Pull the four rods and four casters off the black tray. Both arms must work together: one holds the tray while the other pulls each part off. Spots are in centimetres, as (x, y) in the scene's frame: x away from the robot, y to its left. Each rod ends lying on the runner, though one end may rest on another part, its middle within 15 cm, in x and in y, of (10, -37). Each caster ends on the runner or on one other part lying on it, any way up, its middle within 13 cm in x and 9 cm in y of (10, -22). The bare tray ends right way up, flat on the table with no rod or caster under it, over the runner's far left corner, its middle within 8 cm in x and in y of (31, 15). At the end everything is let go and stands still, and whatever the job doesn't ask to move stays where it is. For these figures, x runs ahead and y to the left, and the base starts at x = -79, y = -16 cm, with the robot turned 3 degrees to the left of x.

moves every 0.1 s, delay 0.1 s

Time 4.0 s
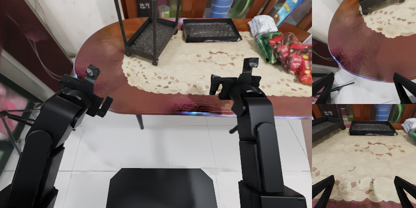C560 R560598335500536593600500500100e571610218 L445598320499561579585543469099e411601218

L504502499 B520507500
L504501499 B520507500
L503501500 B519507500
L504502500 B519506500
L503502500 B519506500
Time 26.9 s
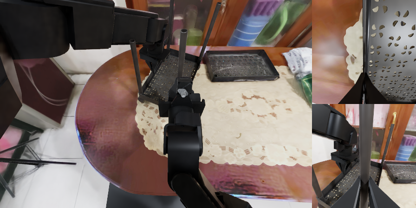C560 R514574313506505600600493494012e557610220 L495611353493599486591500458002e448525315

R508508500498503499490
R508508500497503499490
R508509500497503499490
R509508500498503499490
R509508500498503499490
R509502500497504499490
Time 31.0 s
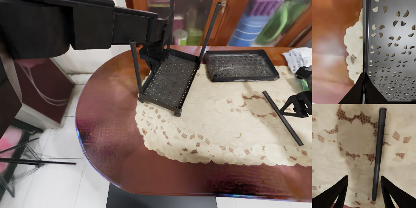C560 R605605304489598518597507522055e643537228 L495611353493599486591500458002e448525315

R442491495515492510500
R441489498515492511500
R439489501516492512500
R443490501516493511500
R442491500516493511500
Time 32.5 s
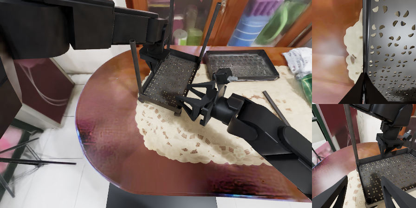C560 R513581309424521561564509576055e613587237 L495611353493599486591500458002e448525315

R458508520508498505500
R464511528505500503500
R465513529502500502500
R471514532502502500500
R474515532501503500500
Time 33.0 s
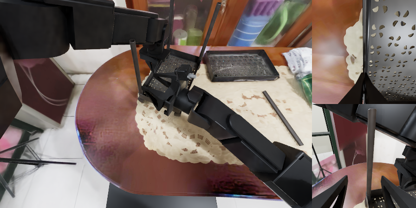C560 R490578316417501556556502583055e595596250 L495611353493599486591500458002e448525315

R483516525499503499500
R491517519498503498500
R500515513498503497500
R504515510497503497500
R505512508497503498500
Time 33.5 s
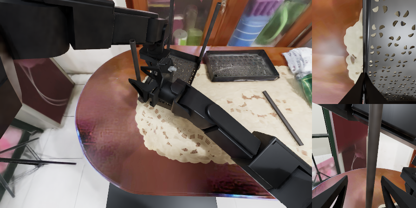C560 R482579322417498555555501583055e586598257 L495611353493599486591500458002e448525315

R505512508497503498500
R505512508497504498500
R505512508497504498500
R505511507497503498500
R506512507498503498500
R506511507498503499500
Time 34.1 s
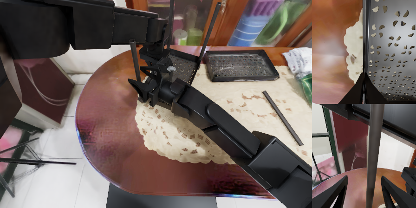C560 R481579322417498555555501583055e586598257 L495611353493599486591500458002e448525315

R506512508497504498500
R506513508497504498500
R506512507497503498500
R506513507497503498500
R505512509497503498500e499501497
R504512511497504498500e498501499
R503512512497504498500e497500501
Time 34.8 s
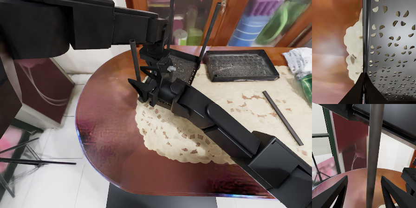C560 R481579322417498555555501583055e586598257 L495611353493599486591500458002e448525315

R503512510497503498500e497501499
R504512509497503499500
R506512509497504499500
R506512509497504499500
R506512508497504498500
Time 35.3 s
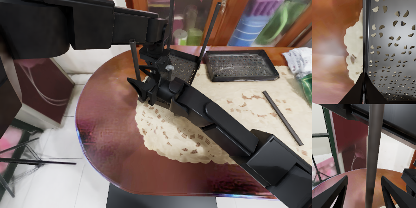C560 R481579323417498555555500583055e586597258 L495611353493599486591500458002e448525315

R506512508497504498500
R506511508497503499500
R506511508497503499500
R506512508497504498500
R507512509497504498500
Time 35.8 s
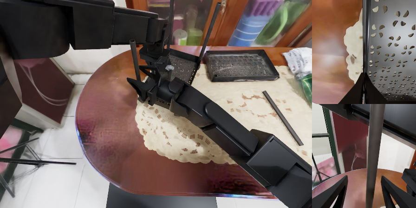C560 R480579323416498555555500584055e586597258 L495611353493599486591500458002e448525315

R506511508497503499500
R506511508497504499500
R507511509497504498500
R506512508497504498500
R506511508497504499500
R506511508497503499500
R507514511496504498484
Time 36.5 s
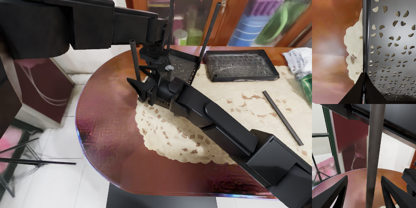C560 R480579323416498555555500584055e585597258 L495611353493599486591500458002e448525315

R509517514496506498484
R509519516495506498492
R509520516495506498500
R508517514496505498500
R508514511496505498500
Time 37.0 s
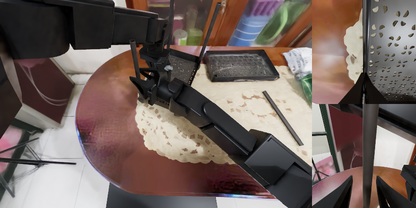C560 R481582325417500556556501583039e585598258 L495611353493599486591500458002e448525315

R507511510497504498460
R506509510497504499461
R507509510497504499475
R506510509497504499488
R505506507498503500488
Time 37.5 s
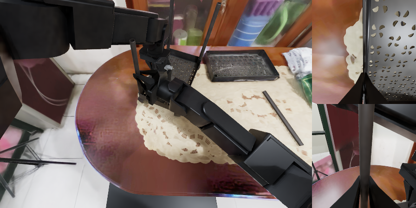C560 R481583326418501557557502582013e585598258 L495611353493599486591500458002e448525315

R503503504499502500488
R503504504
R503504505
R504504506
R504504506
R504504506
R504504506
R504504506
R503504505
R503503504
R503503503
R503500503
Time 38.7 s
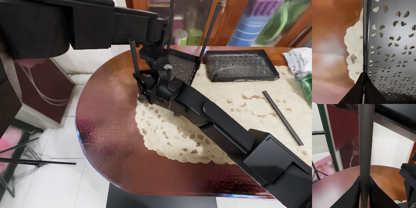C560 R481582326418502557557502582013e584598258 L495611353493599486591500458002e448525315

R503497503499503500490
R503494503500506500490
R504492502500508500490
R505489502500511501490
R505487501501512501490
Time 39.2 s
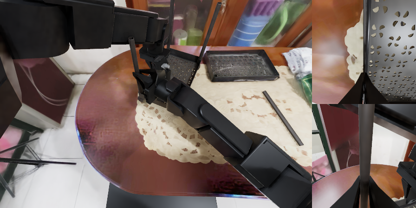C560 R481582327423504564564502577013e581600256 L495611354493599486591500458002e448524315

R504486501501515501490
R504487500501516501490
R503487499501518501490
R502487497501518501490 L499503499
R503488497501518502490 L499503498
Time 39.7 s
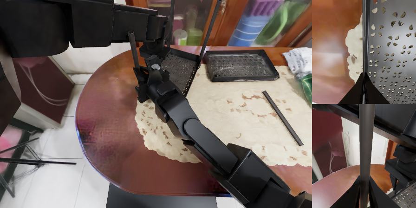C560 R482579329445505583583500555013e568605250 L495610354494599487591500458002e448524315

R502488497501518501490 L498504499
R501488498501518501490 L497504499
R500488498502518502490 L497505499
R499488498503515502490e474499502 L498505499
R499489498502512502490e482497509 L498505499
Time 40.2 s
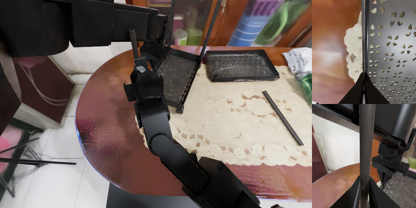C560 R484577329477506597597500523013e551608243 L496609354494599486591499458002e448524315

R497490498503505499490 L497505499
R496501500 L498503500
R497506499
R498505499
R499504499
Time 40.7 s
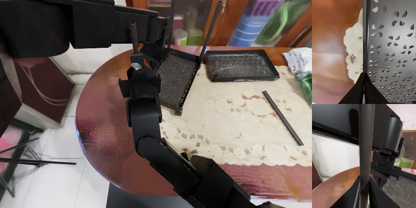C560 R484573329485502599599502515013e546608245 L495611353494599486591500458002e448524315

R499504499
R499504499
R499504499
R499504499
R499504499
R499503500
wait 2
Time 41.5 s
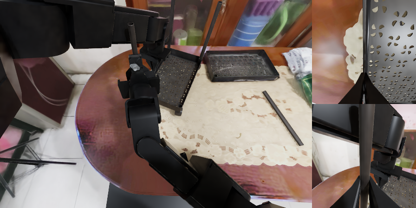C560 R483574329484503599599501516013e546607245 L495611354494599486591500458002e448524315

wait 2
R501495499
R501489499
R512485491497499500490e513498510
R523483483495499500490e522499508
R544489484492500499490
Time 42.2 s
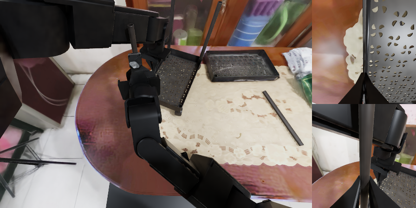C560 R485574327484511598599499516013e549607246 L495611354494599486591500458002e448524315

R558503488485500500490 Le503493501
R568508491483501500490 Le504493501
R570509491483502499490 L499497501
R567511489482502499490 L502497501
R566510489482501499490 L503497501
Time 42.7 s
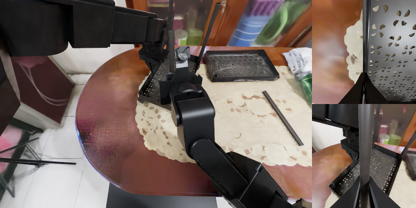C560 R512580322485541590599499517013e571606246 L494612353494599485591500458002e448524315

R567510489483501498490 L503497500
R568508491484502497490 L503497501
R565509491483501497490 L503497501
R565508492484501496490 L503497501
R566509493484502495490 L501494499
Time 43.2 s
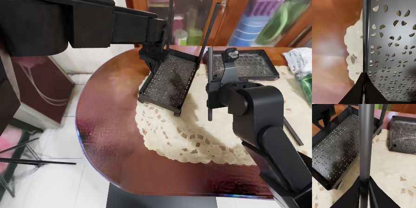C560 R542590316487572568599502517013e598596242 L494612353494599485591500458002e448523315

R565510492484502496490 L499491496
R564514492482502496490e558450487 L493491490501499500499
R568520491480502494490e557443487 L490492483500498499499
R570522492480501492490 L483493481500496498499
R568521494481503494490 L481493482500495499499
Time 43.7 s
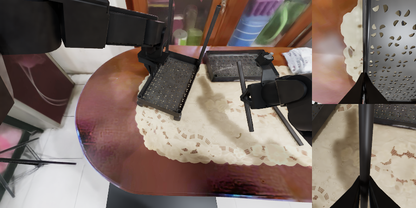C560 R572597311491591541598502518013e625574236 L492611348493599485592501460002e445522315

R566523492480504496490e531449491 L485493480500496499499
R567526489478503496490e529446496 L488493479500497498499
R571524490480502492490 L487494479500497498499
R561522496483503495490 L485493480500496498499
R536529495487502498490e506482509 L491497486500498498499
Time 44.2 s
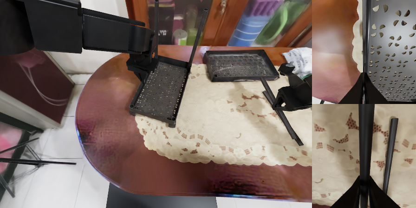C560 R602608307499600509599500517013e638553233 L484611339493599485595502468002e434521313

R522532498493503499490e503487511 L497501492
R512523498496501499490 L501500497
R505517498 L501498499
R500510499 L500497500
R497507499e501493506 L500497500
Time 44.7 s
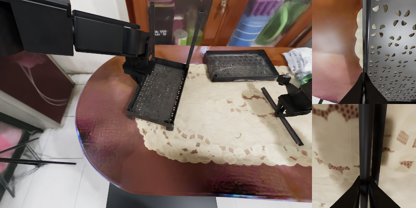C560 R611619306501600500599499514013e639549236 L482611336494599486595501469002e430521312

R495505498499499501522e502489507 L500497500
R500498498499499499522 L500497500
R503490500500500499518 L500497500
R499487499 L500497500
R494474503503499502500 L500497500
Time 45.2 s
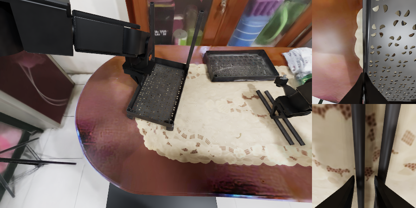C560 R610621306501600498599499515033e640547238 L482611336494599486595501469002e430521312

R489461505506498504500e508472499 L501498501
R477460514513495507523e507474498 L501498501
R469467519519492508523
R458482515519491511513 L501498501
R455488513518490512500 L501498501
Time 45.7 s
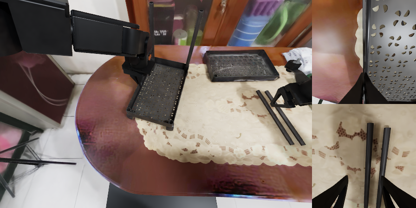C560 R604607313492598519598504519054e642539237 L482611336495599486595501469002e429521312

R455491511517491512500
R454491512518491513500
R455491512518491512500
R458491512518492512500
R457490513518491512500
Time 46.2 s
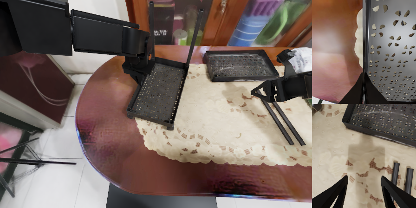C560 R585601323471582549593512535055e641545236 L482611336495599486595500469002e429521312

R458491512518492511500
R459490514518493512500
R461492513518492512500
R464493515518493511500
R468496516516495511500
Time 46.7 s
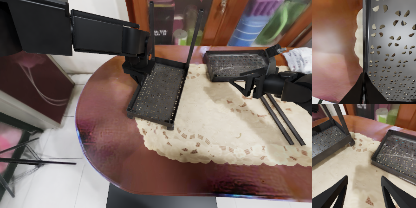C560 R565594332448552568583512554055e636556239 L482611336495599486595500469002e429521312

R466495517517494511500
R465494520518494511500
R463494525516495510500
R461494530514495509500
R462496531511496508500
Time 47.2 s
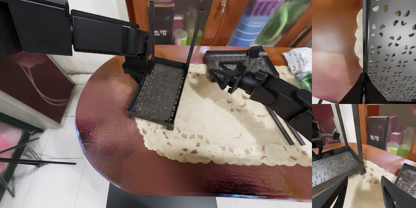C560 R547590342434517573575507566055e625571246 L482611336495599486595500469002e429521312

R466500532508498506500
R470502530505498504500
R473502529503499502500
R482501522
R487500514501500501500
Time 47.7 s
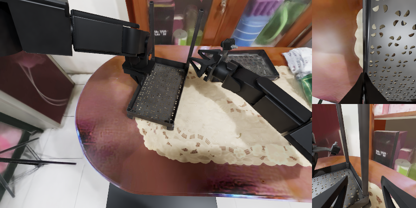C560 R532589356430503571571503570055e612579260 L482611336495599486595500469002e429521312

R494502506
R497501503
R498499500
R498498500
R498498500
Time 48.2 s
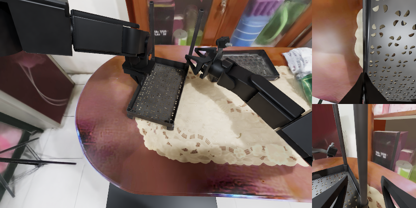C560 R530590359430503572572503570055e609580263 L482611336495599486595500469002e429521312

R498498500
R498498500
R498498500
R498498500
R498499500
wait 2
R498498501501499500485
R498497501502499500485
R498496502502500500492
R498497501502500500500
R498498501
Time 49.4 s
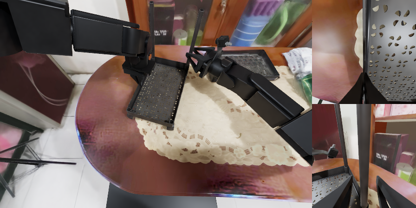C560 R529589359430501571571501570039e609580263 L482611336495599486595500469002e429521312

hold
R499499501500501500460
R499500501500500500460
R498499500500500500475
R499499501500500500488
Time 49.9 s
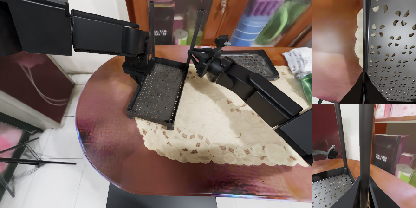C560 R529588359430500571571501570013e609580264 L482611336495599486595500469002e429521312

R498497500500501499488
R498495501499502498488
R497491500500504497490
R497488500500506497490
R496487499500509497490
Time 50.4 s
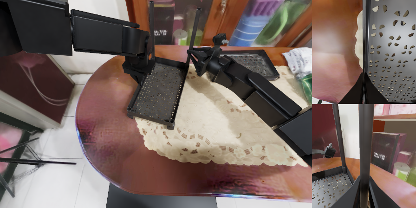C560 R528588360433505574574499567013e608581264 L482611337496599487595500470002e429521312

R495488497500510497490 L498501499
R495488496501513498490 L498501499
R496487496502515499490 L498501499
R496487496502516500490 L498501499
R497486496503517500490 L498501498
